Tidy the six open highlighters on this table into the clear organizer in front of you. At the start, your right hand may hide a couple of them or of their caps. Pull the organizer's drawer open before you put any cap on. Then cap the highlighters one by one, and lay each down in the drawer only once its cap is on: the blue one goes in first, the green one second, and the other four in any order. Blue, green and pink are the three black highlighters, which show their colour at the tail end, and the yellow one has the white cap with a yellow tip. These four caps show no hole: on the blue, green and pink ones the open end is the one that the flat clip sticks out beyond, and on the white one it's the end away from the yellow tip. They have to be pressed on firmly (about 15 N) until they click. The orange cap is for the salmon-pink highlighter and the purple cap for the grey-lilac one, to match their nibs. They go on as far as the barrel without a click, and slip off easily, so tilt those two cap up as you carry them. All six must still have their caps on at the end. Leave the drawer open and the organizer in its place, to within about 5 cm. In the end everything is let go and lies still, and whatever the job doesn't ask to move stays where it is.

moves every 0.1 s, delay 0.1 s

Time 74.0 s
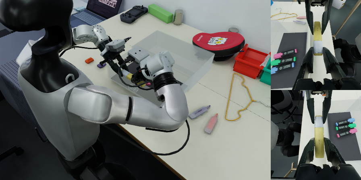C545 R500641401452576543566500575023e525614340 L492640408559560446434497425022e422619425

R503504496497502500490 L496503503
R503504496 L496503503
R503504496 L496503503
R503504497 L497503503
R501504498 L498503502501499502525
R500504499 L499503501501499502525
R499503500 L491503508501500501522
R498501501 L482502515500500500508
R509504510501506501490 L476499521
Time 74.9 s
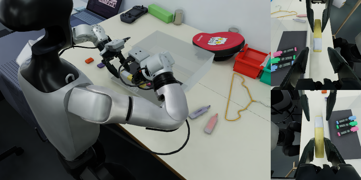C545 R501642400453578542568502573023e524614341 L489641411558561447435496424051e419618425

R519507521502512501490 L475496524
R528510528502517502490 L478497524500494499500
R531510529502519502490 L481501524500486499500
R524507522502515501490 L488501516499487499500
R524507523502515500490 L488500516500486499500
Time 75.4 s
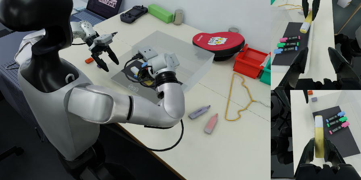C545 R510646410461576553582503557023e523617345 L479642421564562455444497417051e409616422

R526509526502517500490 L486501521500483499500
R521507520502514500490 L487502517500486500500
R518513517501515500490 L488500518500485499500
R516520518500518499490 L485501522500482499500
R513528518498521500490 L481503527500478499500
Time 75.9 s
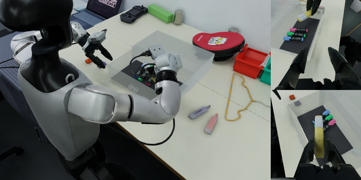C545 R517651420474574562593503536023e519620351 L473644430573562472467496406051e402614419

R514529514497523499490 L482501528500477499500
R512522512497522499490 L482501529501477499500
R511515512497522499490 L481502529501477499500
R511509512497522498490 L480503529501477499500
R510507512497522498490 L480504530501477499500
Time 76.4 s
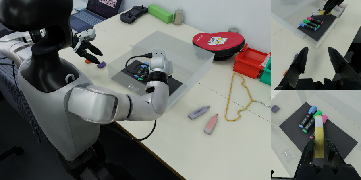C545 R521660426495577564600504503023e512626358 L464647442578562499501497400051e395613413

R510504511497522497490 L480505530501476499500
R509503511498522497490 L479508529500476500500
R507505507498522498490 L478510528500476500500
R506507505498521498490 L478512528500476500500
R505509503498521498490 L477515527499476501500
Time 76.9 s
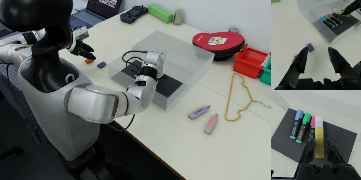C545 R524663431517579558595503468023e503627366 L456650454574561527536498407051e392615409

R504511502498521498490 L477516527499476501500
R503505503500513497490 L483512517499484501500
R503506503500507497490 L485510515499486501500
R502506504501503497490 L486510515500487501500
R500509505500502497490 L485512514499486501500
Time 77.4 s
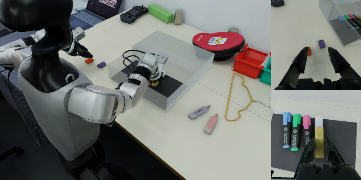C545 R525669430528581551586502449023e497628369 L449655463564561546560497420051e392619408

R498504506501500497490 L489509509499490501500
R498502504500499497514 L490508507499492502500
R496501502499498498510 L491507507499493501500
R496499502499497498506 L491508506499493501500
R496498503500497497500 L492508505499493501500
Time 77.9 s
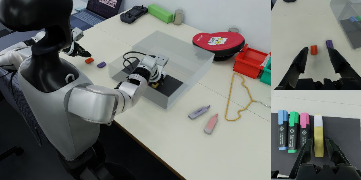C545 R526670431530581551585503447033e496628370 L445657467558561554570497428051e393622407

R496498503500497497500 L492508504499494501500
R497498503500498498500 L492507505499494501500
R497498503 L492507505499494501500
R499498502 L495506503499496501500
R500498501 L496505500
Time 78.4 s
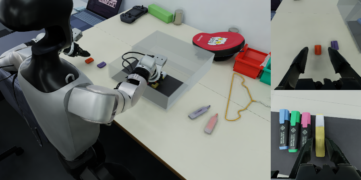C545 R525670431530580551586501448033e496628370 L443659470553561559575497434051e394624407

L497504498
L497504498
L497504498
L497504498
L498503498
L499502499
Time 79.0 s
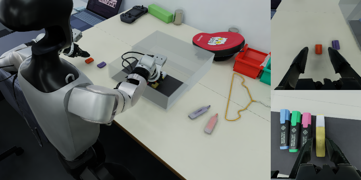C545 R525670432530580551586501449033e496628370 L443660470552562558576497435051e394624407

hold
hold
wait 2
R498487496501499499500
R496473492
R498463486509493494500
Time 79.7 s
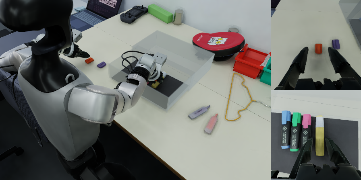C545 R525665431532579553586499449033e497630366 L443660470552562558576497435051e394624407

R500463480516487491500
R502463479523482487500
R499461484527479486500
R511467476522485491500
R524472465517493496500
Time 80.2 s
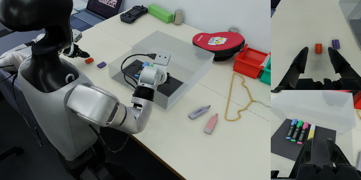C545 R531652419531555577594495466033e503638350 L443660470552562558576497435051e394624407

R538484455507504503508
R548493449499513507508
R553499446494517510509
R555504442493519511506
R555507441492519512508
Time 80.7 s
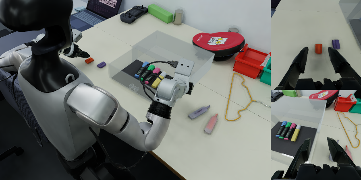C545 R551647398540557572588499452044e512635336 L443660470552562558576497435051e394624407

R554509441492519512505
R546522448489512512500
R538536456487505512500e518471482
R526538470487498510500e513476490
R514536481490496508500
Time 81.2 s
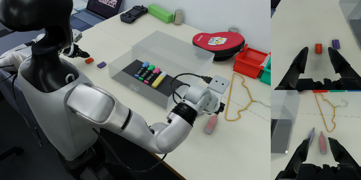C545 R570656378539575554581500441049e519626330 L443660470552562558576497435051e394624407

R506523489494497505500
R506511489497500501500
R505502492
R505499494
R505500493
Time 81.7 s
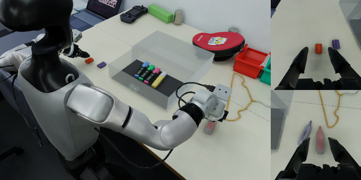C545 R570661378533579552584501446049e521623330 L443660470552562558576497435051e394624407

R505500493
R504500494
R502500496
R501500498
hold
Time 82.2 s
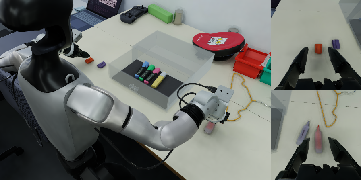C545 R571661376534579552583501444049e521623330 L443660470552562558576497435051e394624407

hold
hold
R501509501 L503509501500501500500
R502517502 L506517503500502500500
R502517502 L506516503
R500517502 L504516502
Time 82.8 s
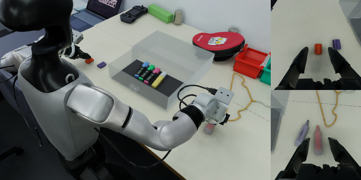C545 R572665376534578552583501444049e521624331 L444664470553562557575497434051e395625408

R500516502 L504515501500502501500
R500515502 L505514501
R500513501 L504512501
R499511503 L504510500
R498507503 L504506500
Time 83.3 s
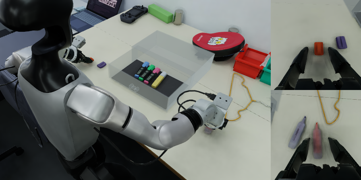C545 R573671376535579551582501443049e520625332 L445669471553563557574498433051e398628408

R498506503 L504505500
R499507503 L504506500
R499509502 L503508500
R498507503 L503506499
R497504504500498501460 L503503500500501499460
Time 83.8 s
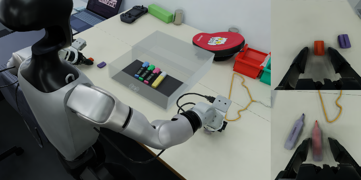C545 R573673376535578552582500443042e519626333 L445672471553563557574498433044e399629408

R496504503499498501460 L503502499500501499460
R496504503499498501474 L503502498500501499472
R496504502499499501484 L503502498499501499484
R496504502499499502485 L503502498499501500484
R496504502499499502485 L502502498499500500484
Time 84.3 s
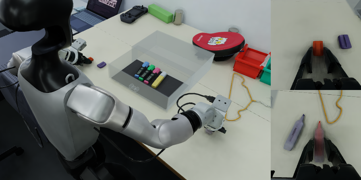C545 R573673377535578552583500444025e520626334 L446672471554562557574497433025e399629408

R496504501 L501502498
R496503500 L501502498
R496503500 L500502498
R497503500 L500502499
R498503500 L500502499
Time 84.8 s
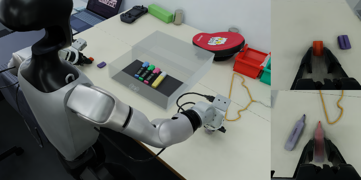C545 R573673377534578552583500444025e520626334 L446672471554562557574497433025e399629408

R498503500 L500502499
R498503500 L499502499
R498503499
R498490499500499501490 L500488499499502501490
R498477500501497500490 L500474499499505501490
R497457502503486499490 L502454498499515501490
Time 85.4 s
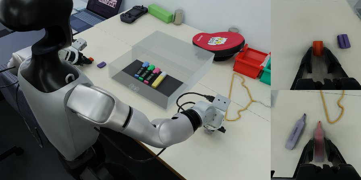C545 R572672376532580551584501445025e520624332 L445671470553566553572498431025e398626409

R498439505505477496490 L506436500500524500490
R484445510506471496490 L515443487500529502490
R469456517507468497490 L523454475499531501490
R453470522508467498490 L532469462499532502490
R445477523508468498490 L536476457500532503490
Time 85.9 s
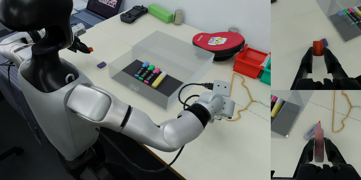C545 R563654379510576564598502482025e522618325 L452651462569568525538496408025e396614414

R439482525509468498490 L539482451501533503490
R439480526510468498490 L538485450502532504490
R440480525510469498490 L537486449502532505490
R439482524509469498490 L535488449502532506490
R438485522509469500490 L534491449502532506490
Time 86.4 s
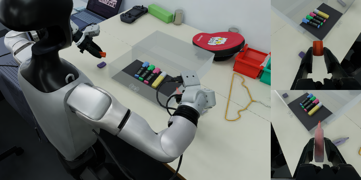C545 R535650388476570568595503530025e521620322 L470643439569572489488496401025e403610420

R437487521508468501490 L533493449502531506490
R439486521508469501490 L532493450503531505490
R441487520507470501490 L531493452504530505490
R451490516506475501490 L527494460504526504490
R460492514505479500490 L523495468504521504490
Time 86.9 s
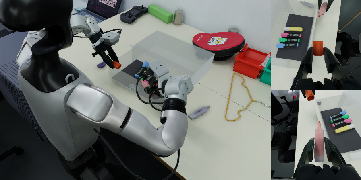C545 R507646396443562555571504570025e521622327 L486639415551576460442496418025e418611427

R479494508504488500490 L512497484503511502490
R493494505503495499490 L505498497503504500490
R502494502503500498490 L502497503
R503494503503501498490 L503496503502500498490
R503494503503501498490 L503495503502500497490
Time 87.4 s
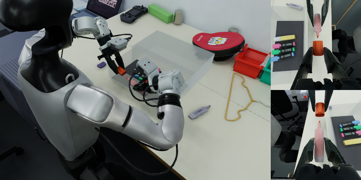C545 R501646398437561549563504577025e521623331 L488640411544579456435494424025e426610428

R504494504503501499490 L504494503502500497490
R503494503503501499490 L504494503501500497490
R503495502 L503496502
R501497502 L502498502
L501499501
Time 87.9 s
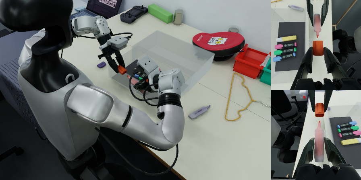C545 R502645398438560551564501577025e521623331 L489639411545578457434496425025e426610428

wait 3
R499499501 L500501499
R498498502 L501501498
R496498504 L503502496
R495499505 L505503493
R495500503 L504503493
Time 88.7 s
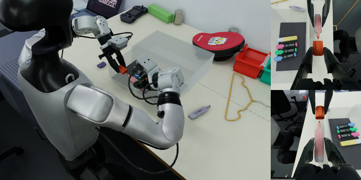C545 R501644400439560552564500577025e521623333 L490639411546578458435497424025e427610428

R495501503 L504503493
R494500503 L505503493
R494500503 L504503493
R494500503 L504503494
R493500504 L504503494
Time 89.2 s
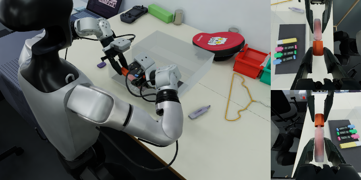C545 R499643402439560552564500576025e521623334 L492640409546578458435497424025e429611428

R494500503 L504503494
R495500501 L502502495
R496500501 L502500496
R495499500 L502500495
R495499500 L501500495
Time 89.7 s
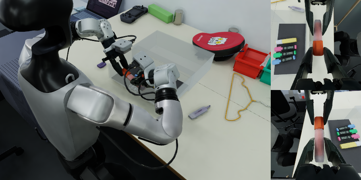C545 R499643402440561552565500576024e521623335 L493640409546579458436497423025e430611428

R495499500 L501500495
R496499500 L501500496
R496499500 L501500497
R496499501 L501499497
R496499501 L501499497
R497499500 L501499498
R497499500 L501499498501502499522
R496499501 L502499497500502499522
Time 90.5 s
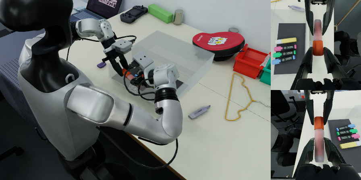C545 R498643403439560552565500576024e521623336 L493640408546578458435497424031e429611428

R498500500 L493498504500501500521
R503502499 L484497515500499502507
R512502504498509499490 L477492521
R520501509498517498490 L475489522
R525500513498522498490 L479495525499492499500
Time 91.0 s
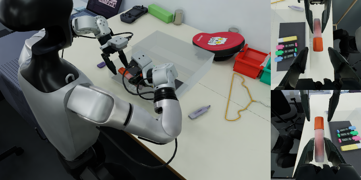C545 R499643404442561555569501572024e521623337 L487638413545579458434498425051e424609428

R526499514498523498490 L484501524498485498500
R526500514498523498490 L487504524497480497500
R527500513498524498490 L487503524498479497500
R527500513498524499490 L487503526499478497500
R528500512498524499490 L487503526499478497500
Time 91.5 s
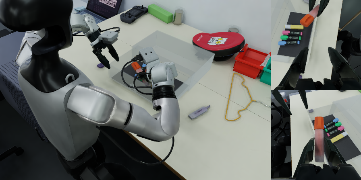C545 R508643411464563569589500546024e520625340 L480640424557576470457497410051e413610425

R528500512497524498490 L487503526499478496500
R530501511496525498490 L487503526499478496500
R533508510494524499490 L486503526500478497500
R538515509493523499490 L486502527500478497500
R535527503489511499490 L486503526500479497500
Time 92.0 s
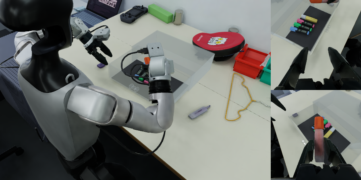C545 R518644417487566574599502516024e518626347 L475643434568573489488497401051e405612422

R528536497487500500490 L486503526501480497500
R519530495490496499490 L489501520501485498500
R514527499492502500490 L488502520501484498500
R514524502493509499490 L487504522500482498500
R514519504495517499490 L484507525500479498500
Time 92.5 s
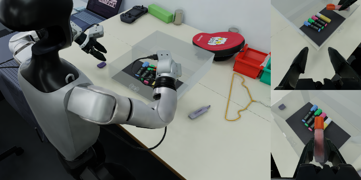C545 R525656418487575565599506513024e517625350 L470645443572569508514497401051e401615418

R514513505496521498490 L485507526501478498500
R514507505498524498490 L484509524501478498500
R515507503497525498490 L484511523501478498500
R515507502498525498490 L484513522501478499500
R516507502497525498490 L485515521501478499500
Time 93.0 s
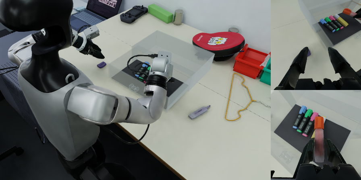C545 R527659424510576564597506478024e509629358 L465649454568565534547497412051e400623413

R516510503497525497490 L485519519501478499500
R516512503496523497490 L485521516502479500500
R514507501497516496490e492499509 L489515511502486501500
R514508503497514496490 L490512510502488501500e505515491
R508509507498511497490 L491513509502489501500e506515491
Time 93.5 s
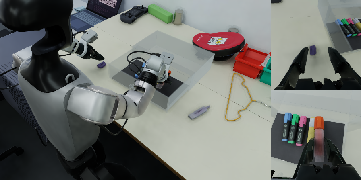C545 R532663425528578556588503452024e501631364 L462655459560562550566496425051e402631410

R505510509498511498490 L490515508501488502500
R507508505498509497490 L490512507501491503500
R507507502498505496490 L492508503501495502500
R506506501499502496490 L494504501
R505505502499501496490 L496503500
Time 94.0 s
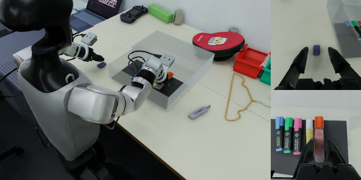C545 R532667428533578552582504443024e499629367 L460659461554562557574496433051e405635407

R504506502499500496490 L497502499
R503507502498500497490 L497503499
R503503502499500496490 L497503498
R502501501498499497514 L498502499
R502498501499499496509
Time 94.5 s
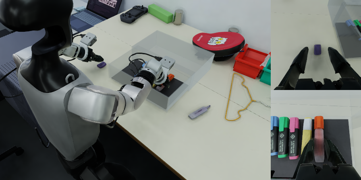C545 R532670429535578552581504441027e499629368 L460659461554562557575496434051e404635407

R502499499498499497505
R502498500499499497500
R502499500499499497500
R502499500499499497500
hold
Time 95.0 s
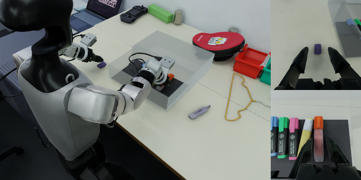C545 R533670429536578551581502441033e499629368 L460660461553562557575497433051e404635407

hold
hold
hold
R498487496
R495474493501499499500
R492464488508494495500
